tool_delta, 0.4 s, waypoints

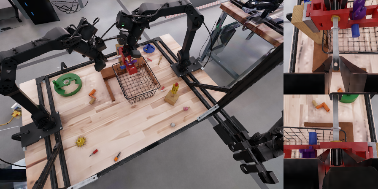R -91 542 574, -46 88 -9, -42 -12 90, 19. L -194 537 525, 45 83 34, 42 14 -90, 10. Camera 774, 1 87 50, 100 -1 0

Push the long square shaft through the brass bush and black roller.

R499500502499500501481 L507500505498501498490
